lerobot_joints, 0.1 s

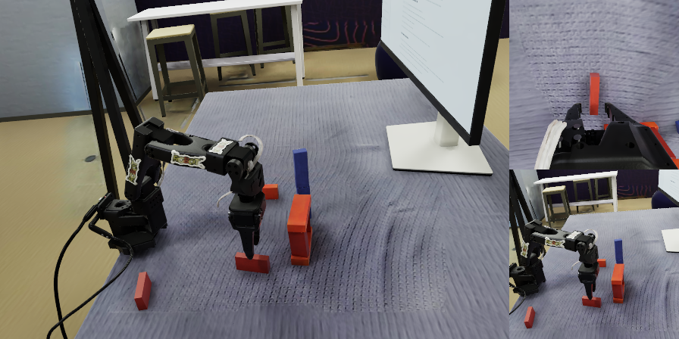R joints 13 24 -15 81 -78, 230 -57 53, 0 0 -100, 5 100 0, 28. Camera 385 -541 483, -23 84 -50, 97 20 -12
{"j1.pos": 12.5, "j2.pos": 24.2, "j3.pos": -15.0, "j4.pos": 81.1, "j5.pos": -77.5, "grip.pos": 24}

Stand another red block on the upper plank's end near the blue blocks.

{"j1.pos": 12.9, "j2.pos": 25.0, "j3.pos": -10.6, "j4.pos": 75.7, "j5.pos": -77.4, "grip.pos": 23}
